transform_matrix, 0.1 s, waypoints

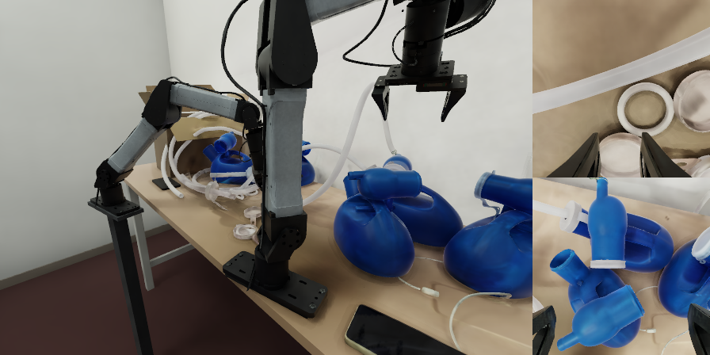R 270 -475 308, 46 0 -89, 1 -100 1, 98. L 248 -140 65, 14 -16 -98, -73 -68 0, 31. Camera -312 -514 333, 78 54 -30, 57 -82 0
right matrix: 0.886 0.014 0.464 0.270 0.017 -1.000 -0.003 -0.475 0.464 0.011 -0.886 0.308; gripper: 0.098
left matrix: 0.666 -0.732 0.144 0.248 -0.715 -0.681 -0.155 -0.140 0.212 0.000 -0.977 0.065; gripper: 0.031

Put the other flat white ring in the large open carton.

right matrix: 0.886 0.014 0.464 0.270 0.017 -1.000 -0.003 -0.474 0.464 0.011 -0.886 0.308
left matrix: 0.669 -0.731 0.135 0.249 -0.718 -0.683 -0.137 -0.144 0.192 -0.005 -0.981 0.013; gripper: 0.032
